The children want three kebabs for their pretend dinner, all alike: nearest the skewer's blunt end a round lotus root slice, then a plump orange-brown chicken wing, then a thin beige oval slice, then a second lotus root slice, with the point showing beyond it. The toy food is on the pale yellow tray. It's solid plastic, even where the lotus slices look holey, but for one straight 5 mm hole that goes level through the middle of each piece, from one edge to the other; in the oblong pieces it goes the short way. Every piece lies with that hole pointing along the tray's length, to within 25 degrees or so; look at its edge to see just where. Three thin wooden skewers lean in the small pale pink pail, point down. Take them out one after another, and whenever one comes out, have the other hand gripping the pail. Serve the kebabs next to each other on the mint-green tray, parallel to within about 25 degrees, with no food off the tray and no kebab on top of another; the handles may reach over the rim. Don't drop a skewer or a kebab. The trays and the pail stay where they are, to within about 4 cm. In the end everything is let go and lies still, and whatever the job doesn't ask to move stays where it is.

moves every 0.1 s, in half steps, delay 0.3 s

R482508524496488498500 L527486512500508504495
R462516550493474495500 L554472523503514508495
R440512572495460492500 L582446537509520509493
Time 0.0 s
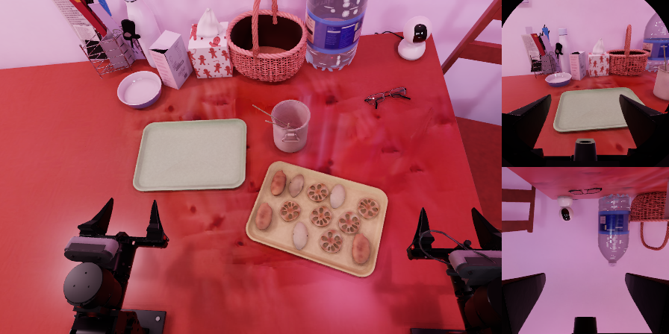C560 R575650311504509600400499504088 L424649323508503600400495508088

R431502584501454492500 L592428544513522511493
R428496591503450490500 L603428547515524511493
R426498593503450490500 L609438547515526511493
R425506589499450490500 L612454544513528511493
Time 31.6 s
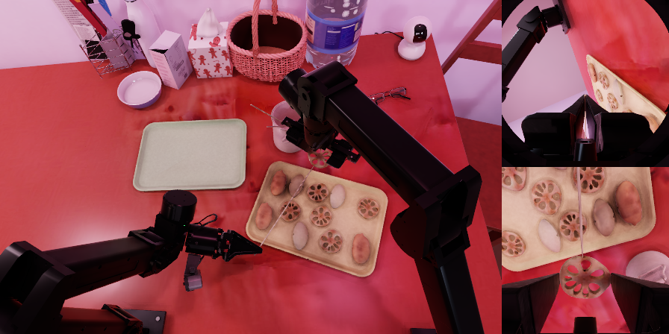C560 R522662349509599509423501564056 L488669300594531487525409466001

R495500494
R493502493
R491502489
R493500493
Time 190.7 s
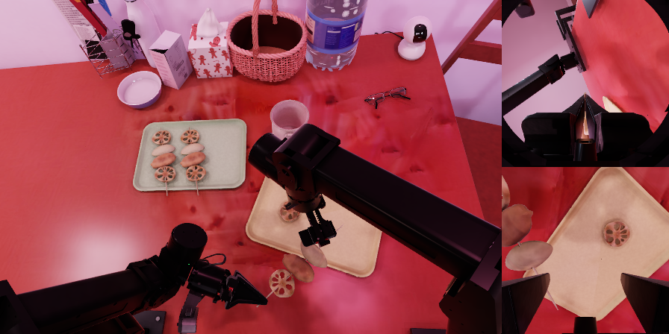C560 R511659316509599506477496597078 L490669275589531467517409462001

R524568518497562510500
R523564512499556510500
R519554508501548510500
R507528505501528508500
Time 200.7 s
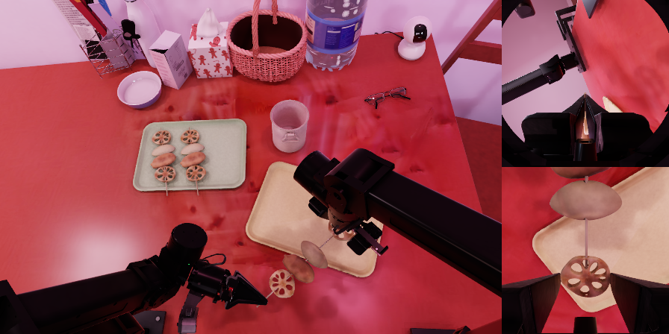C560 R527664307511599509438500578054 L490669275589531467517409462001

hold
hold
R498500500498500502514
R498502500498500502511
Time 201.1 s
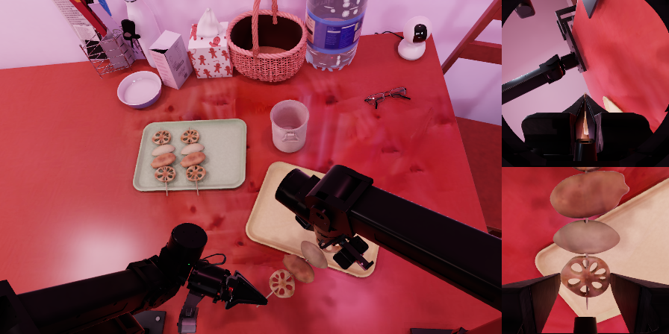C560 R522665302511599509438500579054 L490669275589531467517409461001

R498502498498500502506
R496500498
R498500498
hold
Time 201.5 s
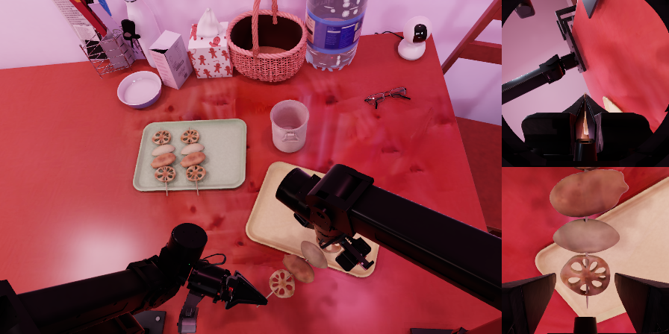C560 R522665302511599509439500579065 L490669275589531467517409462001

R500476500
R502452500
R539452493
R577462483
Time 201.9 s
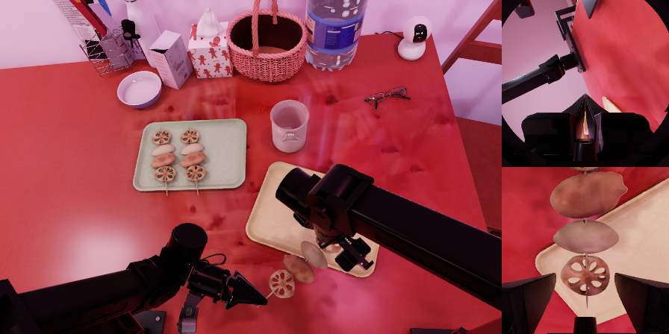C560 R522664302510599508439500579065 L490669275589531467517409462001

R607474479 L493502533501486508499
R615482478 L486504566501472516499
R599488481 L479508598504460524499
R579490485 L474510613504454528499
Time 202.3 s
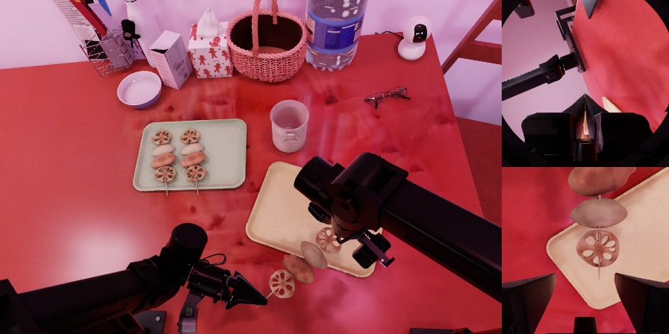C560 R531656301509599509440499580065 L490669276589531468518409462001

R541496492 L470512619505450532499
R516498495 L468512619505448532499
L468512621503448532499
L469510623503446532499
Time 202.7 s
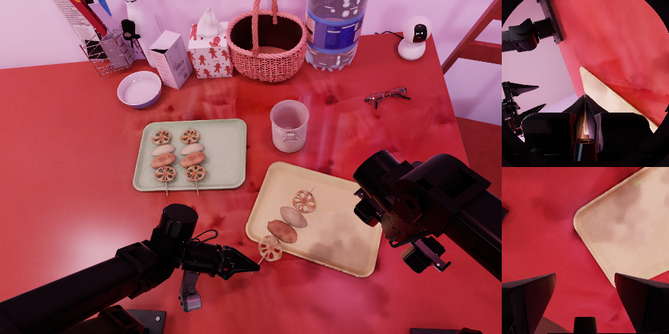C560 R548654299510599508440499580065 L486669295589544492540414468001

L469508623505446530499
L467508623505446530499
L465508624505446530499
L465508624505446530499
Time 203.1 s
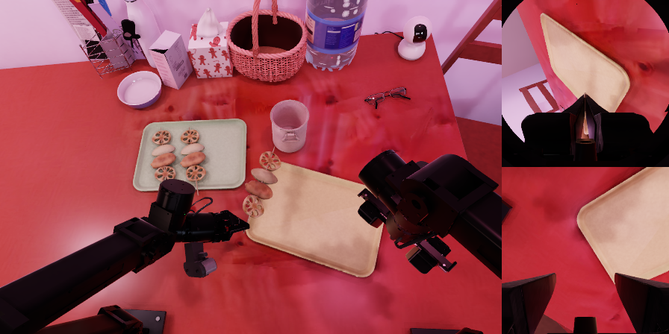C560 R549654298510599508439500579065 L481671318576561522565426484001

L465520599502454526499
L463530580500462520499
L467546541497478512499
L473552516496492504499
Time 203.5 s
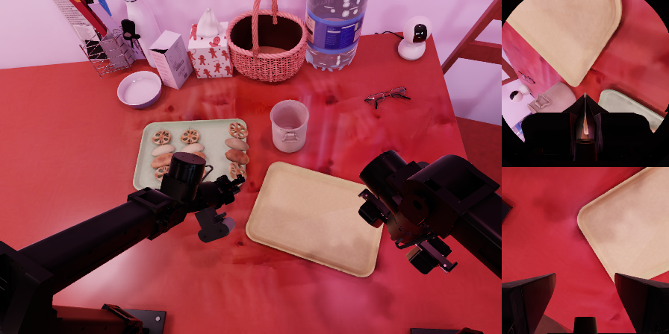C560 R549653298510599508439500579065 L475673341552573545579439506001

L482546504
L490538501498502498499
L496526502
L498522500
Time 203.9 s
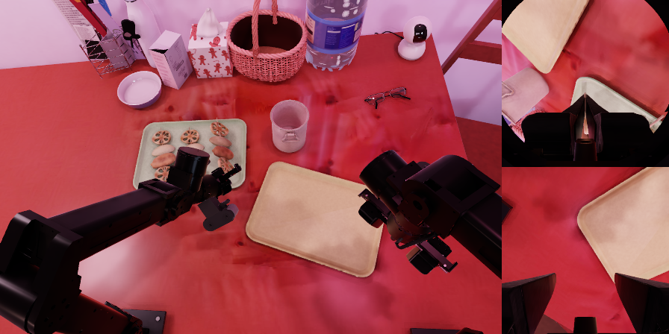C560 R549653298510599508439500579065 L469682348540578549582446519001

L500512502
L502504502
hold
hold
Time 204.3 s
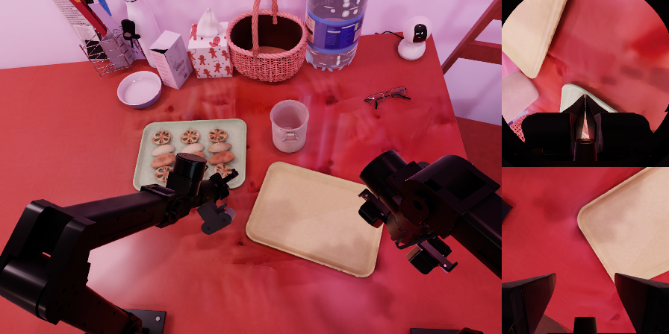C560 R549653298510599508439500579065 L467687348540578548582446520001

hold
hold
hold
hold
hold
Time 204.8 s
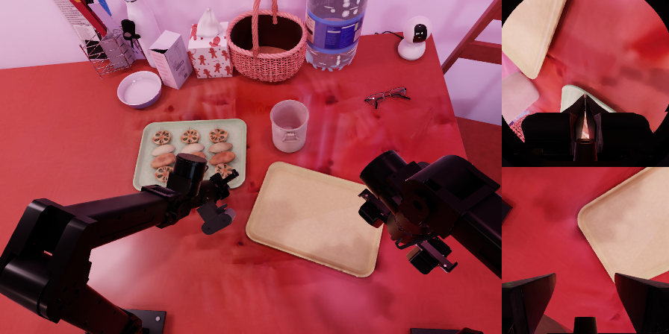C560 R549653298510599508439500579065 L467688348541578548582445519001

hold
hold
L500500500500500500529
L500500500500500500529
L500500500498500500520
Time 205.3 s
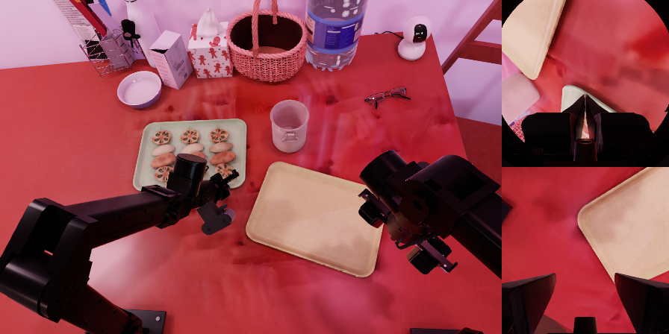C560 R549653298510599508439500579065 L467688348541578548582445519001

L492506497496496504505
L492508497496496504500
L492508497496496504500
L492508497
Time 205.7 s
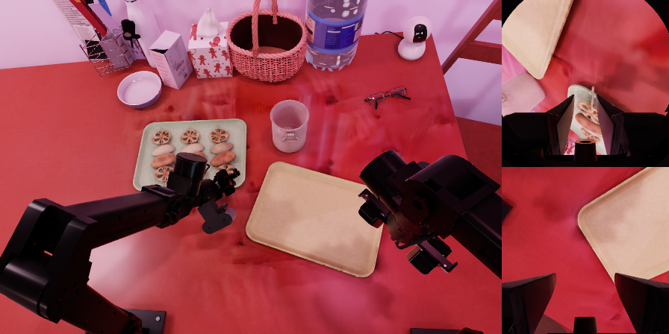C560 R549653298510599508439500579065 L469686348543576548581443516029

L482488498
L472470496
L478442498
L492418503503504494500
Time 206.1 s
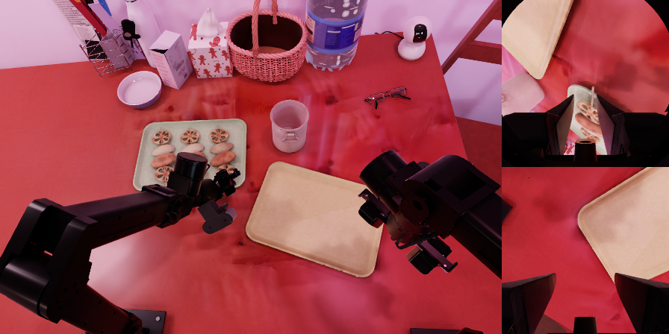C560 R549653298510599508439500579065 L468687348542577548581445518029

L476418502504486478500
L456424502501470464500
L442434507500458454500
L445440509500458452500
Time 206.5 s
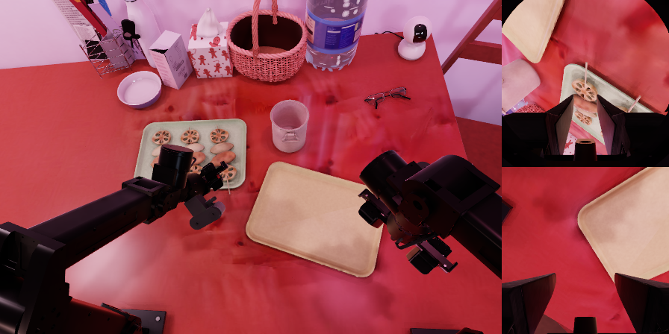C560 R549653298510599508439500579065 L461677348538578549581446523030

L445442509502458450500
L445440511504456449500
L445438511506456449500
L445436511506456451500
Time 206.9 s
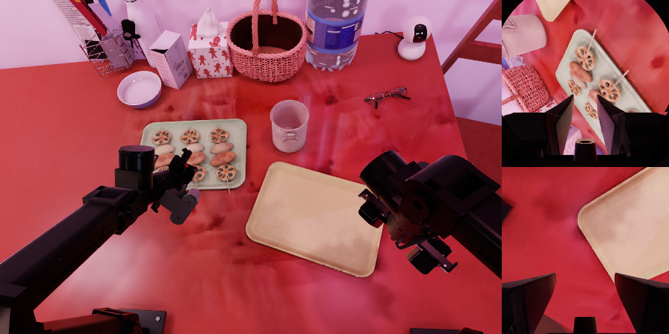C560 R549653298510599508439500579065 L447667348539570560557430544030

L451440510506462455500
L455444512504464457500
L479462508506482471500
L501472506507496485500
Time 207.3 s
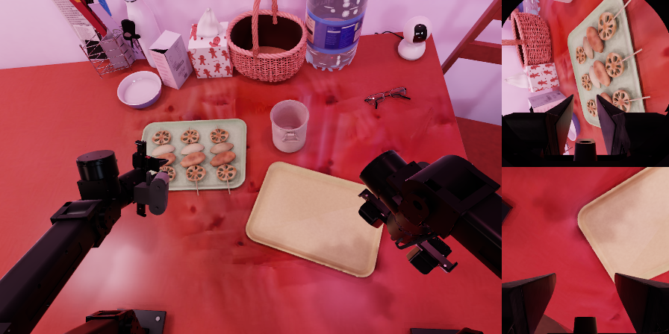C560 R549653298510599508439500579065 L433659350534559573519420556030

L512478505507504493500
L512480505508506495500
L512480505508506495500
L512480505508506495500
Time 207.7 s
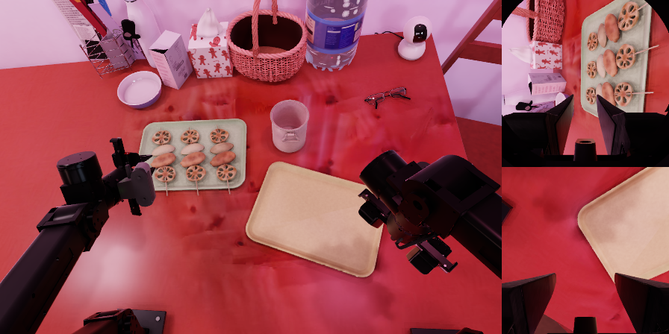C560 R549653298510599508439500579065 L427655350531556577500419558030

L508484505508504497500
L504490504
L502494502
hold
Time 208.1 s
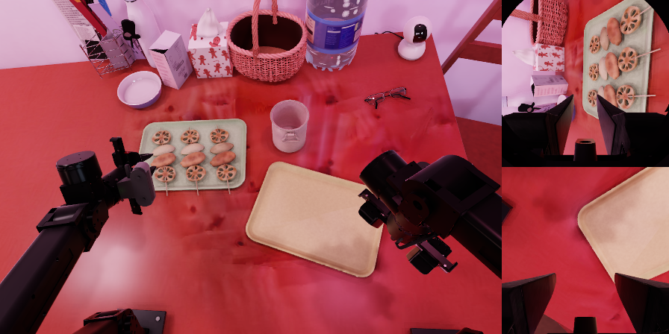C560 R549653298510599508439500579065 L428654351533554578500418557030

hold
hold
hold
hold
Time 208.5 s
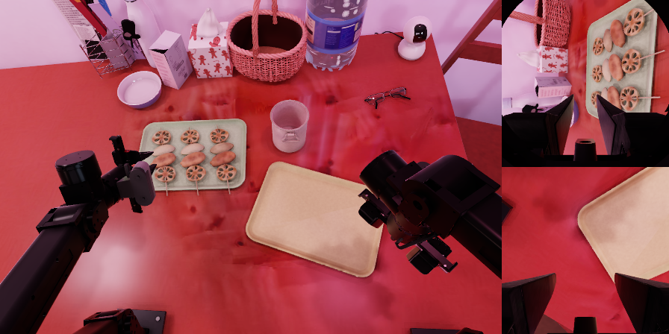C560 R549653298510599508439500579065 L429653351534552578500417555030

hold
hold
hold
hold
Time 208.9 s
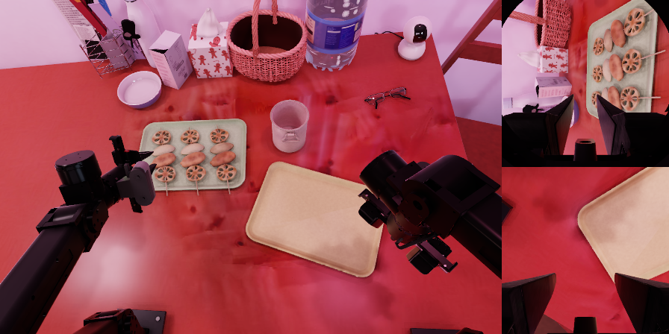C560 R549653298510599508439500579065 L429653351534552579500417555030

hold
hold
hold
hold
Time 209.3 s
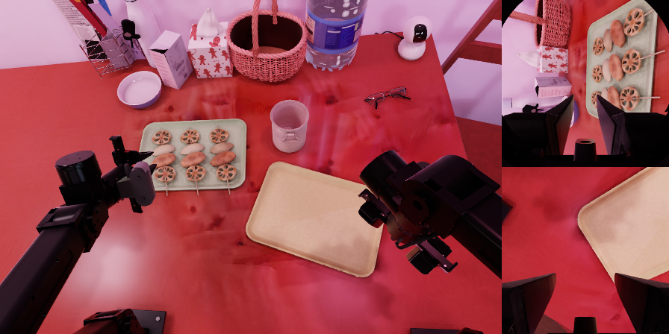C560 R549653298510599508439500579065 L429653351534552579500417555030

done
